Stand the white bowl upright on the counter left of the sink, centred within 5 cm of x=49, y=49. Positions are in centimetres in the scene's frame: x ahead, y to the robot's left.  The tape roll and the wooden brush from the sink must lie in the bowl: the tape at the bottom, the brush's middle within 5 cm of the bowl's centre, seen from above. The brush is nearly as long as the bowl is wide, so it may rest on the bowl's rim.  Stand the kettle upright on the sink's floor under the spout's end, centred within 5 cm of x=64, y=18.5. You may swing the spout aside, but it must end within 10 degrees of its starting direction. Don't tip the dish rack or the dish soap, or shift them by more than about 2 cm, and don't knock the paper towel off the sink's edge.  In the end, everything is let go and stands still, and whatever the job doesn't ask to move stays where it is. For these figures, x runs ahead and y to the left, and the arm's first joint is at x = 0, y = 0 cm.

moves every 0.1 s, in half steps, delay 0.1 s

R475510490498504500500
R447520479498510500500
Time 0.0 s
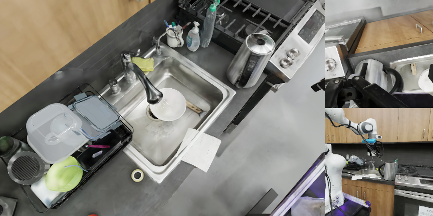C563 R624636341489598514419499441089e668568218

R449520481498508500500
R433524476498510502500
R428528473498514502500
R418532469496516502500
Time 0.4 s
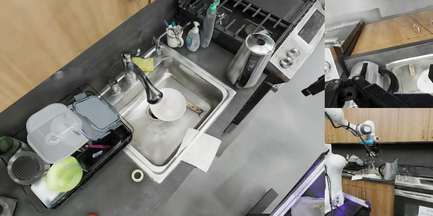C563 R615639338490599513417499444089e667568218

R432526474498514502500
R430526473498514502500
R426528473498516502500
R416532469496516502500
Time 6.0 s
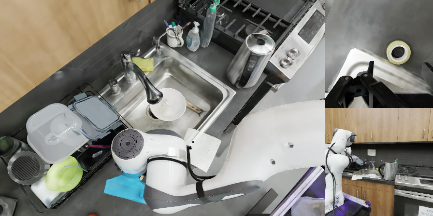C563 R480697282498600499403499524073e591582273

R484510503502504496500
R486510503502504496500
R490510505504504496500
R490506505504504496500
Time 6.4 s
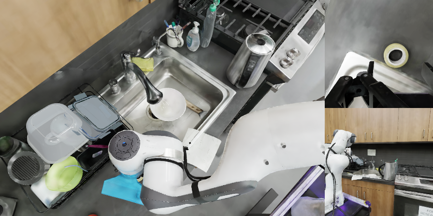C563 R479699282499600499403499525073e589584273

R492504505
R492500505
R493498508
R493498508
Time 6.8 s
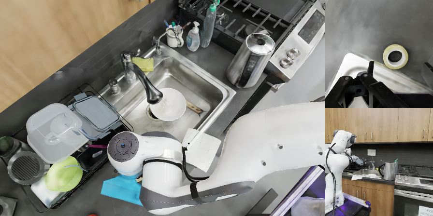C563 R479699282499600499403499525073e588585273

R495498508
R496500504
hold
hold
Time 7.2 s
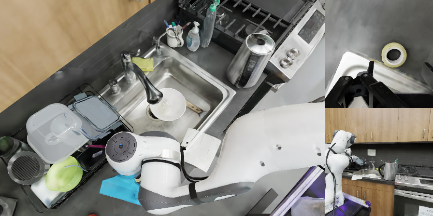C563 R478699283500600500403500526073e588585273

hold
hold
hold
hold
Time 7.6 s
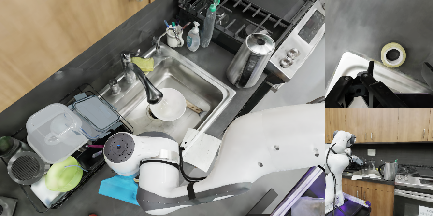C563 R478699283500600501404500526073e587586273

hold
R504516498
R504530498
R506542496
R504536496
R500534496
R498528498
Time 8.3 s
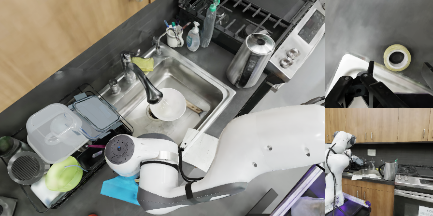C563 R479705283502600500404502526073e586587273

R498524498
R498522498
R498520498
R498522498
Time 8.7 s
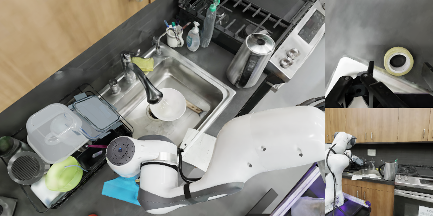C563 R479708283502600500404502526073e585589274

R498522496
R498518496
R498512496500500504494
R498506498500500504494
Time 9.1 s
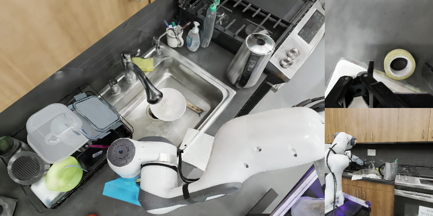C563 R479710282502600500404502526073e584590274

R498502498500500504495
hold
hold
hold
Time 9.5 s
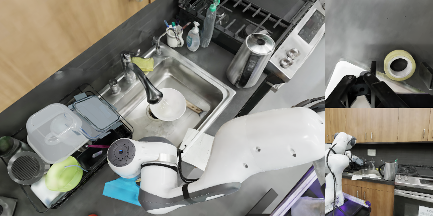C563 R478710283502600500403501526067e584590274

R502502498
R504502498
R506500498
R504498500
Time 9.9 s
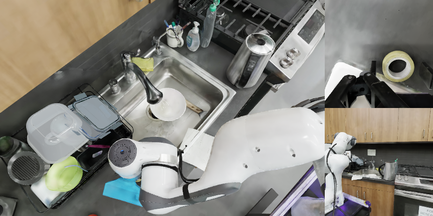C563 R478711282501600500403501526067e584590274

R504496500500500500495
R504496500500500500495
R504496500500500500495
R504496500
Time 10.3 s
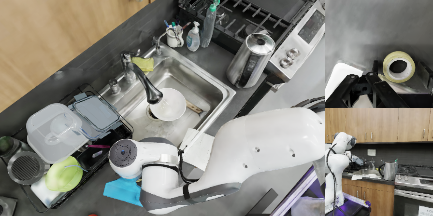C563 R478711282501600500403500526062e584590274

R502496500
R502496500
R502496500
hold
hold
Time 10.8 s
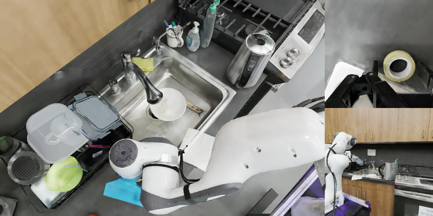C563 R478710282500600500403500526062e584590274

hold
R500500500500500500460
R500500500500500500460
R500500500500500500460
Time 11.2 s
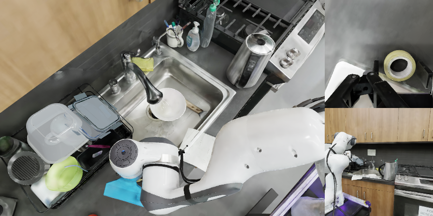C563 R479710282501600501403500526050e584589274

R500500500500500500460
R500502498500500500460
R500502498500500500460
R500500500500500500460
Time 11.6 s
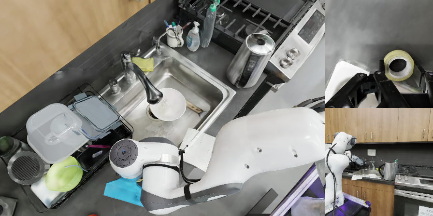C563 R479710282501600501403500526045e585589274

R500500500
R500500498
R500500498
R500500500
R500500500
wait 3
R511480511500498502490
R525460522500496502490
R543454541502492504490
R558456558502486506490
R570464569502484506490
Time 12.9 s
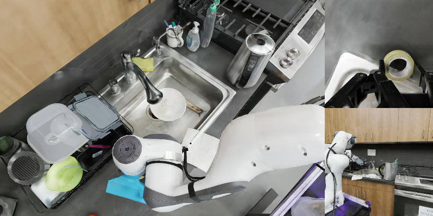C563 R482706287499600502403498525045e588585274

R559476552502486504490
R559482552502486504490
R557484552502484504490
R560484560502482506490
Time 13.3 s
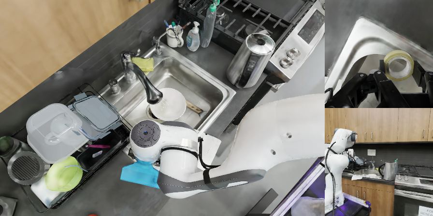C563 R491703296497600504402496520045e595580275

R549486551502484504490
R551486555502484504490
R550486557502484506490
R556486566504482506490
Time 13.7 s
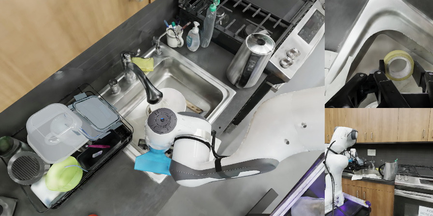C563 R497702305495600505401494515045e600576276

R547488553502486504490
R549488555504484504490
R548488557504484506490
R552488565504482506490
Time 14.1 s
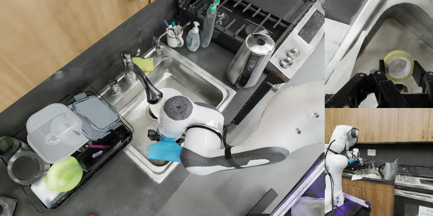C563 R506701315492599506401491509045e605574277

R545490555504484504490
R544490559504484504490
R544492561504484504490
R548492567504482506490
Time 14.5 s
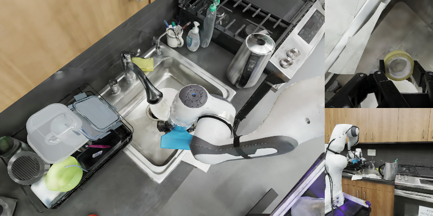C563 R513700325489599508401489503045e609572278

R539494555504484504490
R536500560504484504490
R532508564504482504490
R533514574504482504490
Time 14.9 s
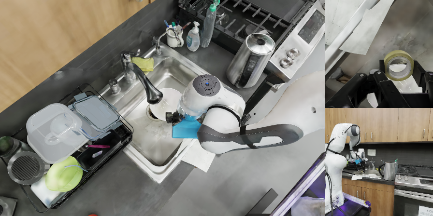C563 R520701334487599509401487498045e612571280

R524514560504484504490
R508526565504484504490
R492538570504484504490
R481548581502482504490
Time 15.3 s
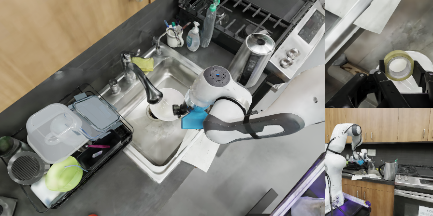C563 R525702344485598511401485493045e614572283

R476540569502486504490
R459544574502486504490
R445546579502486504490
R437546578502486502490
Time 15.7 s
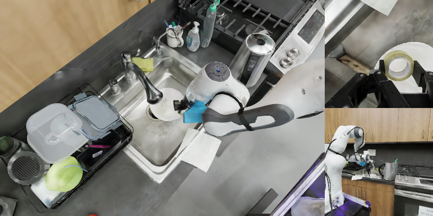C563 R524707352483598511402484489045e611577289

R435558580504486502490
R435572578504486500490
R444566565502488500490
R444576557502488500490
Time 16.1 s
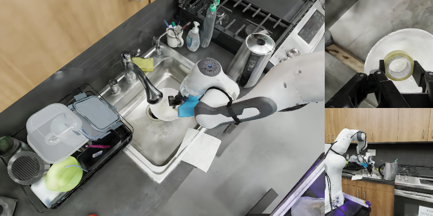C563 R518714360481598511403483485045e607584296

R447580553502490500490
R455566543502492498490
R457566539502492498490
R462564536502492498490
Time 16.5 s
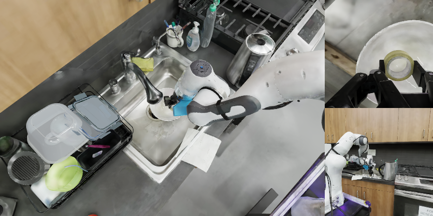C563 R515723364481598510403483484045e603592301

R466554532502494498490
R470552530502494498490
R472548528502494498490
R474544524502494498490
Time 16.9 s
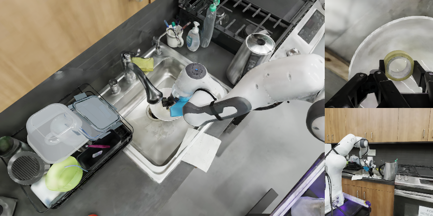C563 R513728366482598510403484484045e600597303

R477538523502494500490
R479534521502494500490
R479532521502494500490
R481532521504494498490
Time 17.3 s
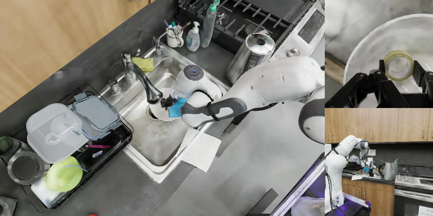C563 R512732366482598509403484485045e599601304

R481530521504494498490
R481528519504494498490
R481528519502494500490
R481524517502494500490
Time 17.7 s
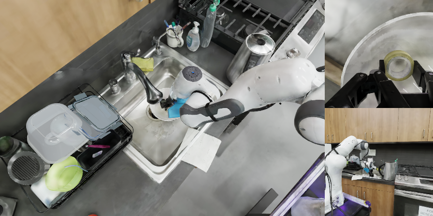C563 R511734367482598510402484485045e598602304

R483520517502494500490
R483518517504494500490
R485516517504494500490
R485514515504494500514
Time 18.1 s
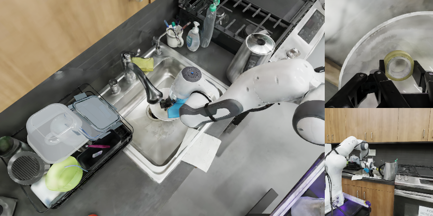C563 R511735367482598510403484484045e597604305

R487514513502494500512
R489510511502496500512
R492506507500498500507
R496500502
